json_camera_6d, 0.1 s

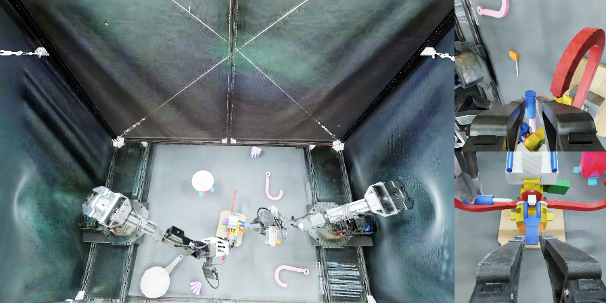R 101 311 1072, -81 16 56, 16 -87 47, 13. L 25 369 1040, 70 19 69, -72 16 68, 11. Camera 1240, 1 -44 -90
{"right": {"position": [0.101, 0.311, 1.072], "rotation": [-0.565, -0.471, -0.677, 0.156, -0.867, 0.473], "gripper": 0.013}, "left": {"position": [0.025, 0.369, 1.040], "rotation": [-0.017, 0.969, -0.248, -0.715, 0.162, 0.680], "gripper": 0.011}}

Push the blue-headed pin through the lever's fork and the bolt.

{"right": {"position": [0.091, 0.308, 1.070], "rotation": [-0.565, -0.471, -0.678, 0.156, -0.867, 0.473], "gripper": 0.000}, "left": {"position": [0.025, 0.369, 1.040], "rotation": [-0.019, 0.968, -0.248, -0.715, 0.161, 0.681], "gripper": 0.000}}
